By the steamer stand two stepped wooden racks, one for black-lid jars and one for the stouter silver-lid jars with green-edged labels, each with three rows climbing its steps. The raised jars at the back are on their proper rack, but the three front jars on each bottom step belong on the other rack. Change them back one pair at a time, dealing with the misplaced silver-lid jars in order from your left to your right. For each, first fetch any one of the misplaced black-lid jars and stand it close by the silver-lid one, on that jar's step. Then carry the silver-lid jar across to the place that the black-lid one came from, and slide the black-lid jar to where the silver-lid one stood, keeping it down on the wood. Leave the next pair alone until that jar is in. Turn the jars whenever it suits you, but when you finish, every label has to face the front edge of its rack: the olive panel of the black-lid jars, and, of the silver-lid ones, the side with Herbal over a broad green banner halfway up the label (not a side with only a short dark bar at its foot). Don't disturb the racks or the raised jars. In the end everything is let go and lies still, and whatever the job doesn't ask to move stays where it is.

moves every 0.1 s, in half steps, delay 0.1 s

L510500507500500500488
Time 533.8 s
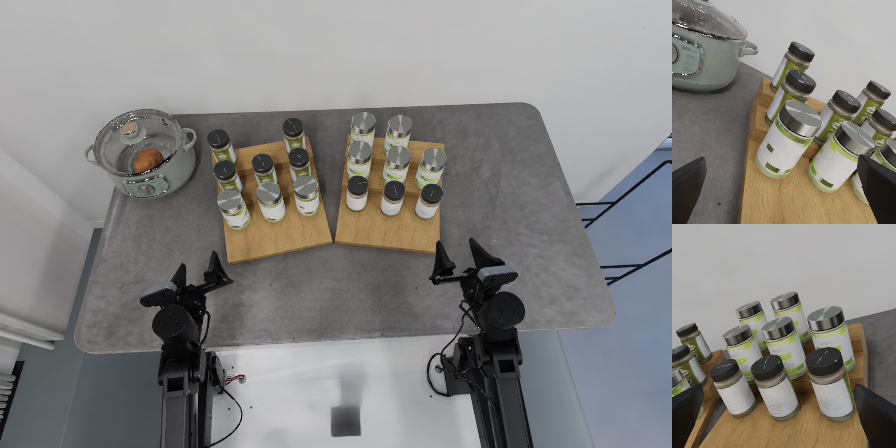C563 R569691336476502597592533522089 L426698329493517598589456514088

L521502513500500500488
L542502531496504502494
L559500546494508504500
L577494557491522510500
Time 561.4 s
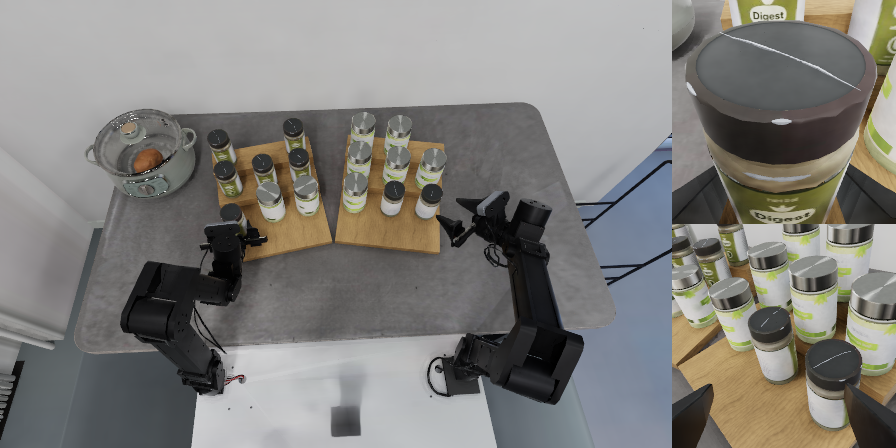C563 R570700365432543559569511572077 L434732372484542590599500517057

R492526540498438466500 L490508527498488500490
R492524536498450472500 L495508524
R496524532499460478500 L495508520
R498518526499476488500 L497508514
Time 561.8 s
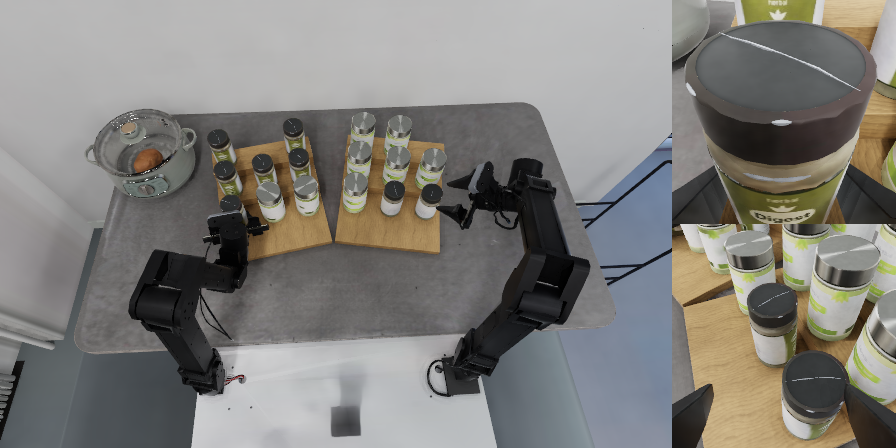C563 R570703373426556537546502589077 L434732376480541589598500522057

R499514518498488496500 L499508510
R498508508498494500500 L500508502498500500529
R498504502 L500508496498500500529
R496504498 L500508496498500498524
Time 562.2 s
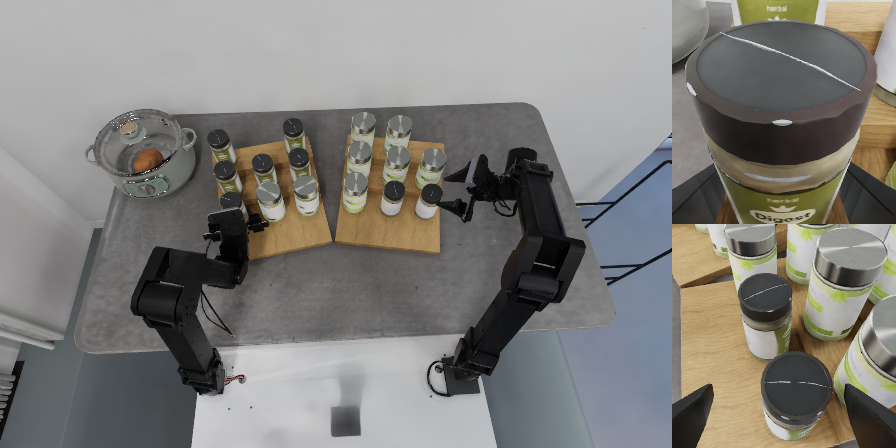C563 R570705377426559532538499592077 L433732378480542589598500522080

R496502498 L500508498498500498506
R498504498 L500506498
R498504498 L500506498
L500506498
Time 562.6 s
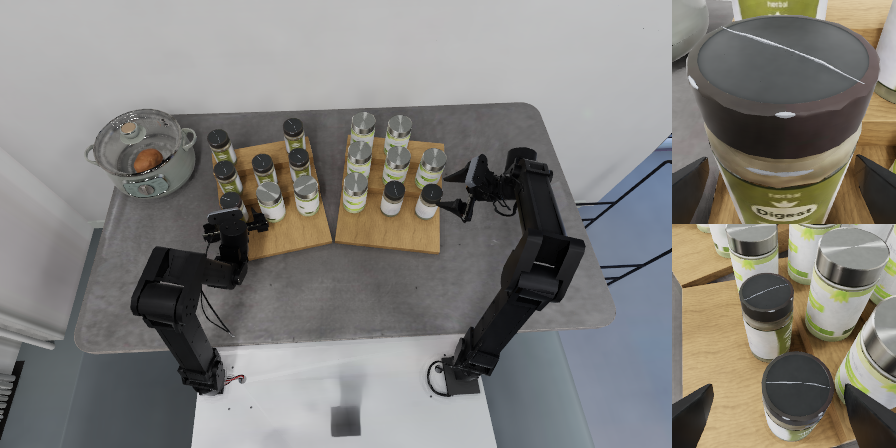C563 R570705377426559531538499592077 L433732378480542589598500522085

L500506498
L500504498
hold
hold
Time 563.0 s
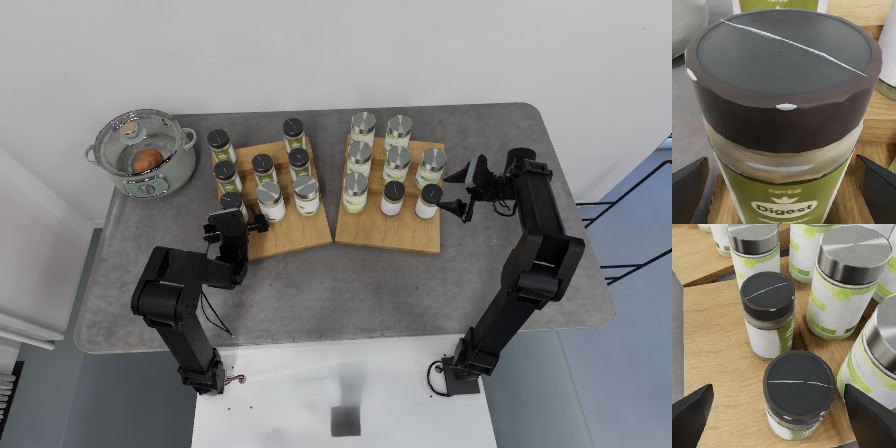C563 R570705376425559530538500593077 L433733378480542588598500522085

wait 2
R491502510 L503494490
R485506519 L505486480
R482520527 L510462467
R480532533 L508444458
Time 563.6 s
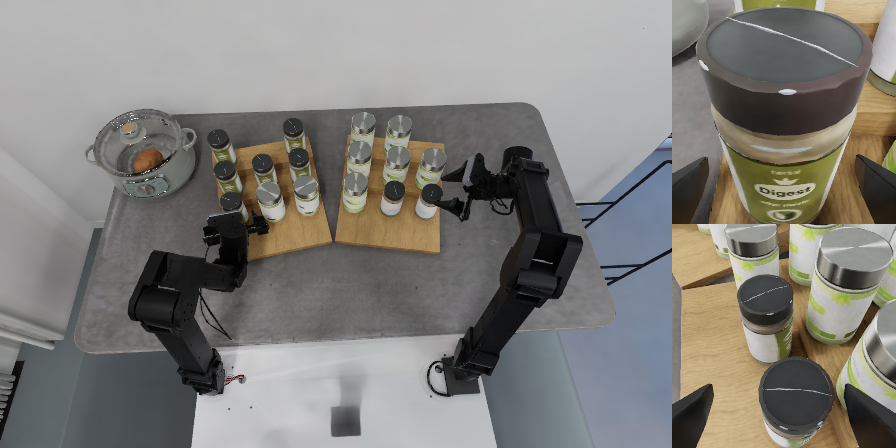C563 R567707379425559530537500593077 L435730374481543588598500521085

R489542523 L507420448500496502500
R495548512 L506408440496492502500
R502540504 L496410434494488502500
R502532504 L488420429490486501500
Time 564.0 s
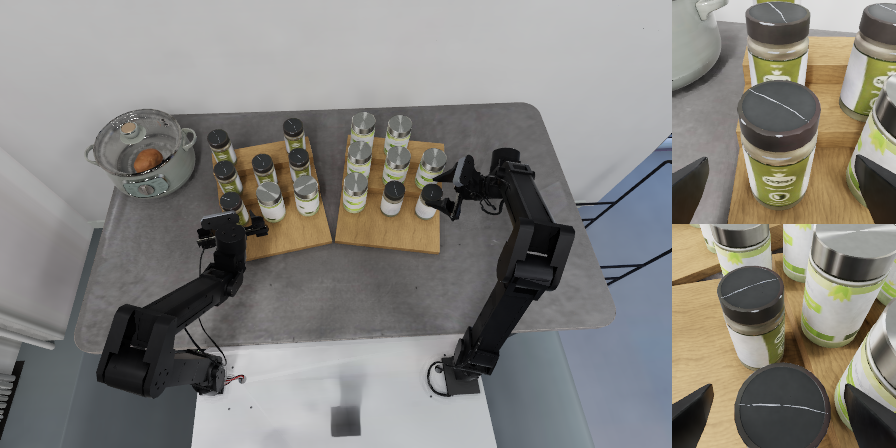C563 R565714382424558530537500593077 L437711364479541589597499523085

R504518502 L467434418490484501500
R504510500 L453442407490482499500
R502504500498502498460 L440454398490482499500
R502502500498502498460 L430458394492482502500
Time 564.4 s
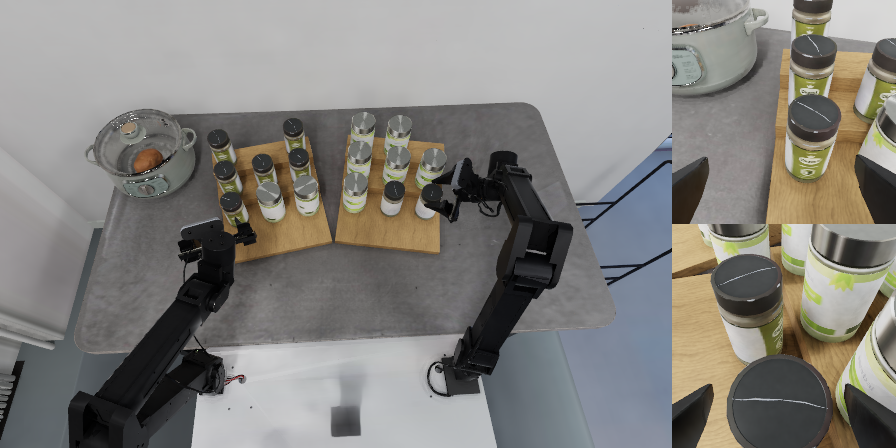C563 R565716382424558530537500593070 L431700350473545585595499531085

R502500500498502498460 L426464390492482502500
R502498498498502498460 L426466390492484500500
R502488498498502498460 L434472396492488500500
R502478500498502498460 L440474402492492500500
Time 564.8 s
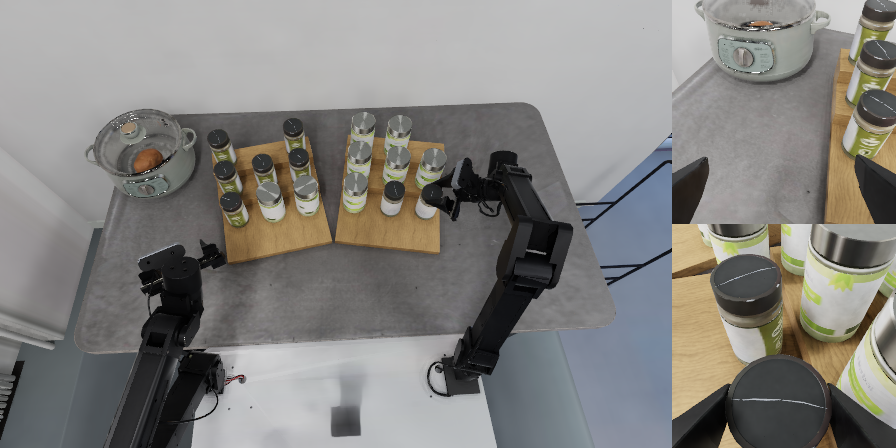C563 R565716382425558530537500593055 L416692330463547580590498543085

R502470500 L453480421492496502500
R500466502 L470482438494504502500
R500476500 L486488463498508502500
R500488500 L499488480500512504500
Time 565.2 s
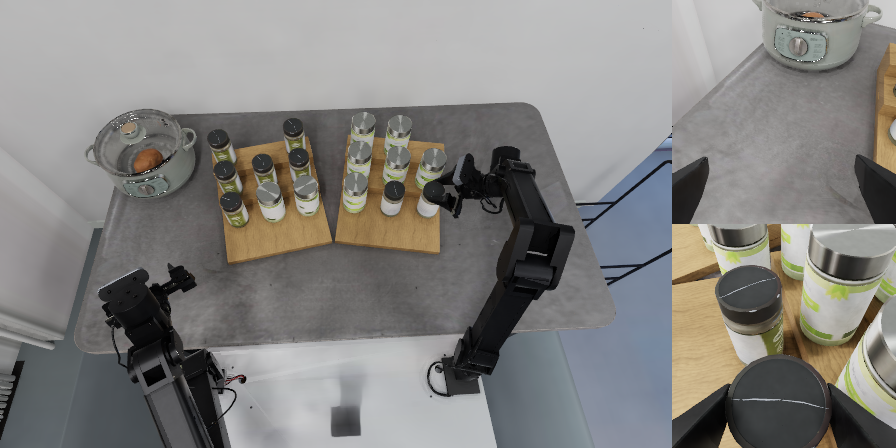C563 R566711382425559529537501593055 L404688314457551574586499551085

R500492500 L504490492500510504500
R500492502 L508492498502508504500
R500492502 L508494502502506504500
R500492502 L504494500
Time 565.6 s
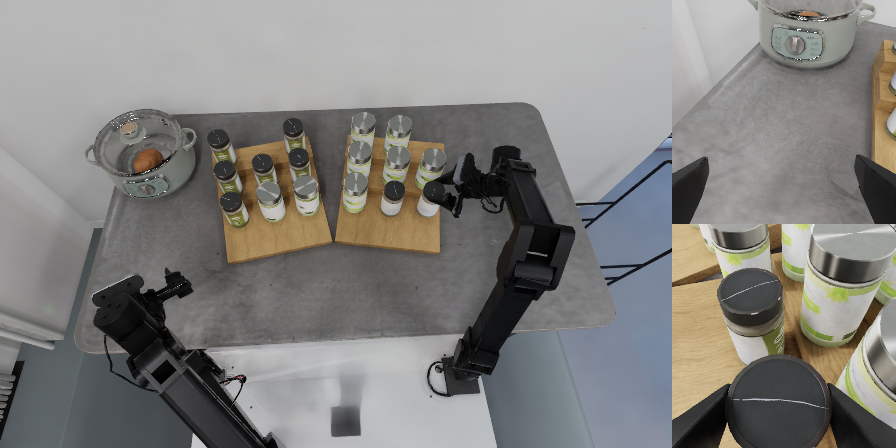C563 R565711382425559529537501593055 L405688313460551576588499547085

R500494502 L502494498
R500496502 L502494498
L502496500
hold
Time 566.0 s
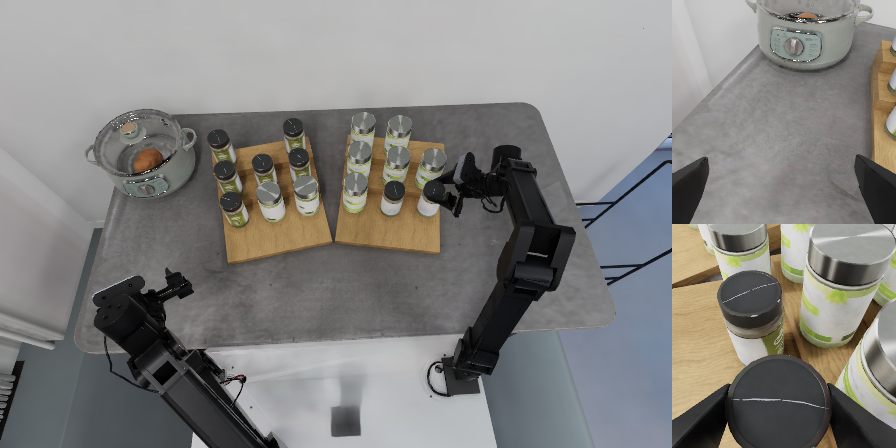C563 R565711382425559530538501593055 L405687313459550576588500547085

hold
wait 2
R491500489
R483498479
R460498458500508500490
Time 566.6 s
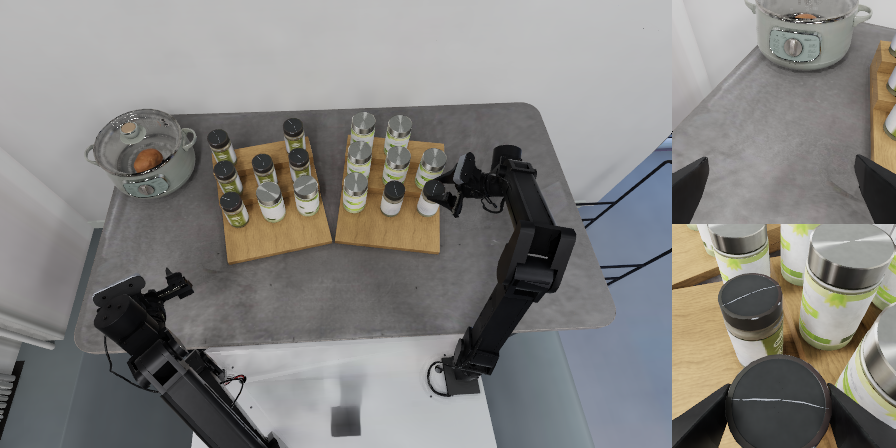C563 R564710380425559531538500593055 L405687313460550577588500547085

R441498440498514500490
R421496441498524502490
R413498451500534502490
R402500470500540502490
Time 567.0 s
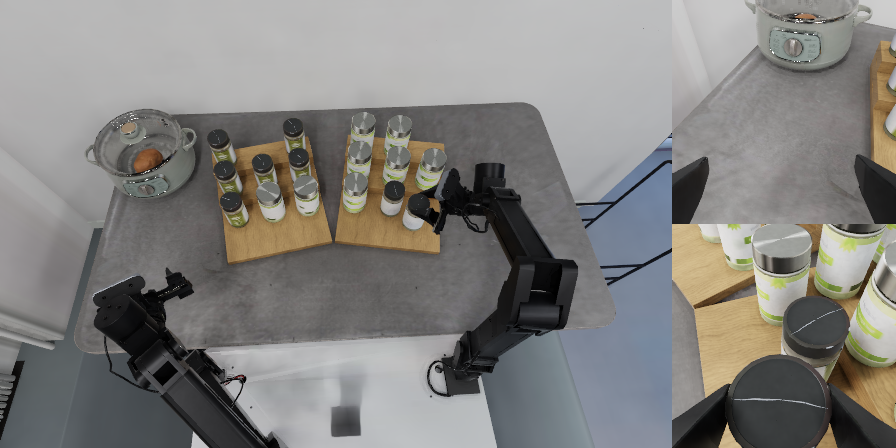C563 R549709367429559538548501588055 L405687313460550577588500547085

R395496488500542502490
R390494502500544502490
R389492508502546502490
R391492510502548502490
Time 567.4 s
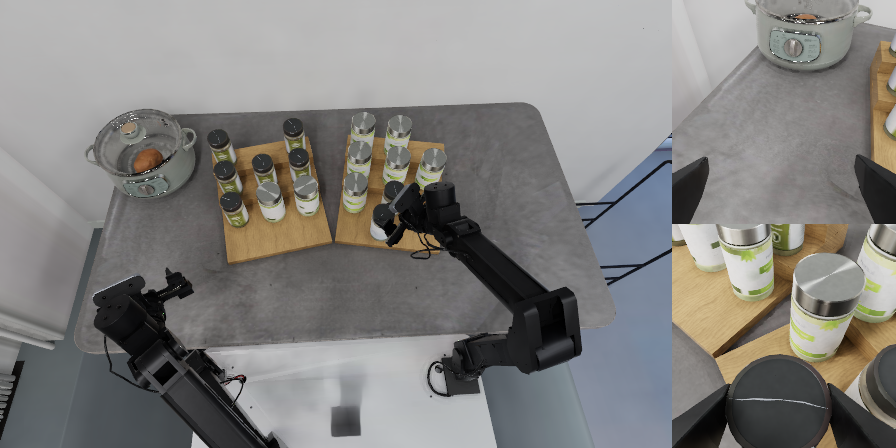C563 R526709363439560552565501576055 L405687313460550577588500547085

R391494512502548502490
R393492514504548502490
R393488516506548504490
R395488514506548504490
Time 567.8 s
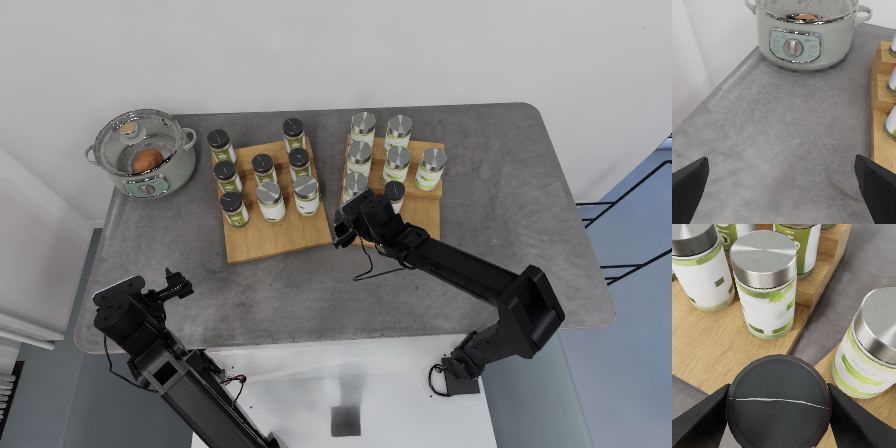C563 R502709362453561564581501558055 L405687313460550577588500547085

R397490512504548502490
R399492512504546500490
R403496512504546500490
R407498513504542498490
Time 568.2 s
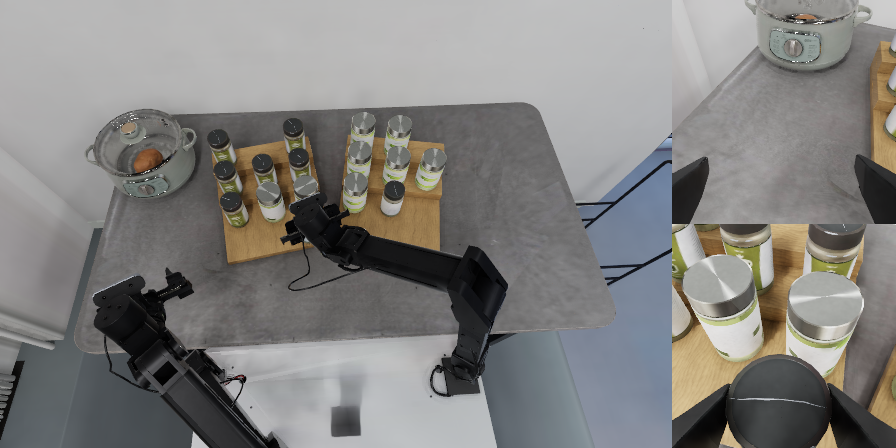C563 R478708363469560573592502538055 L405687313460550577588500547085

R411500513504538498490
R429502516504526496490
R445506517504518496490
R459508518504512494490
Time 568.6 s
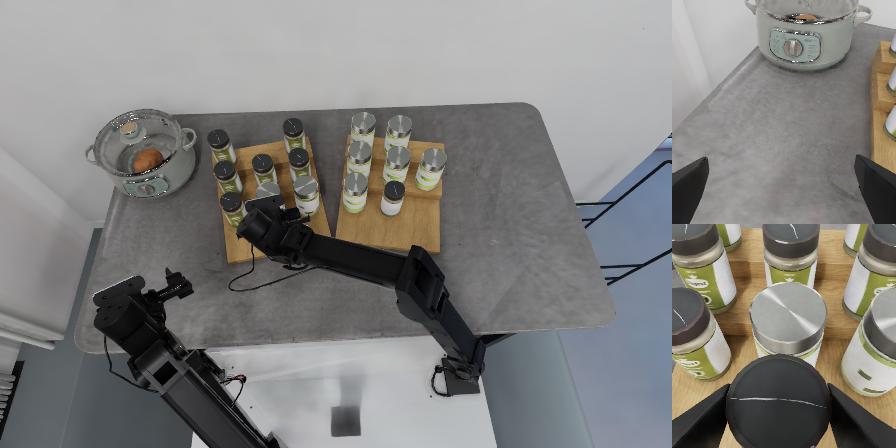C563 R459708363477561576596503526055 L405687313460550577588500547085

R469510518506510494490
R483518517506508494490
R491522514506508496490
R501524512506508496490
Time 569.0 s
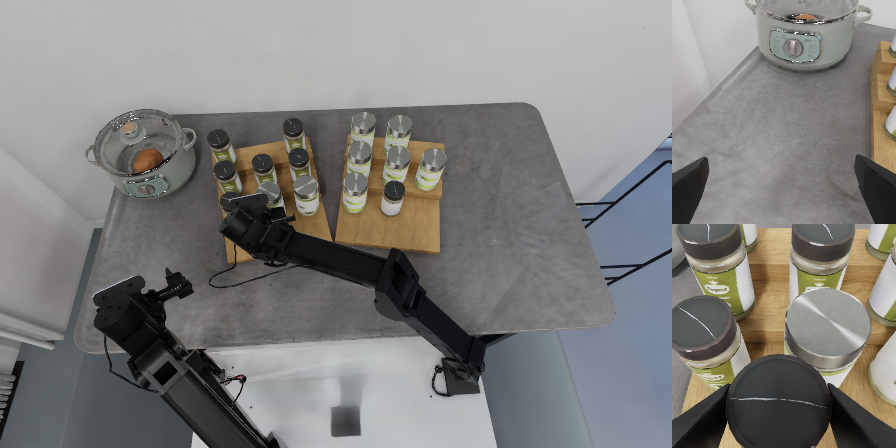C563 R453711365479561576597502525055 L405687313459550577588500547085

R505522510506508496490
R507516510508506496490
R509516511508506496490
R508512506508506496529
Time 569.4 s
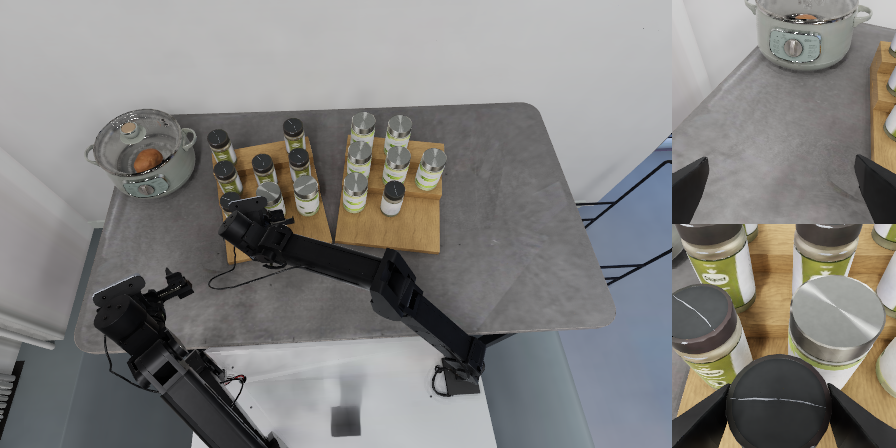C563 R453714365479561576597502525055 L405687313459550577588500547085

R504504502508508498529
R506502502508508496524
R508506502506506496505
R510506507504506494500
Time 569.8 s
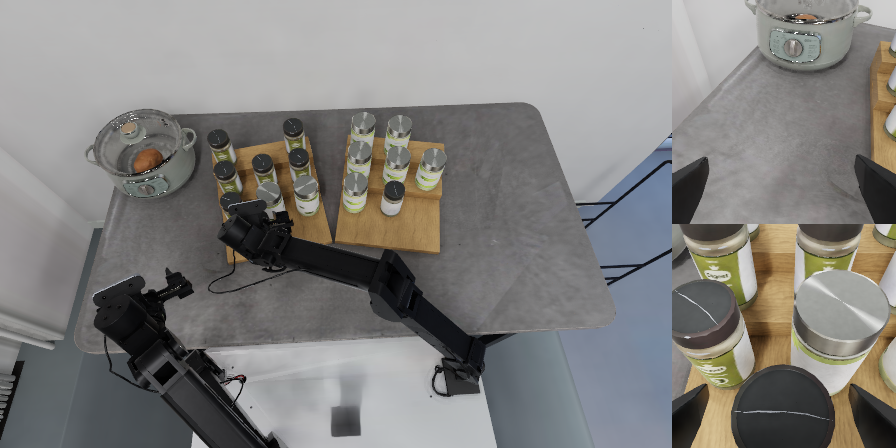C563 R452714364479560577597503524083 L405687313459550577588500547085

R512506509504506494500
R512508509504506494500
R512510507504506494500
R510510505502504496500
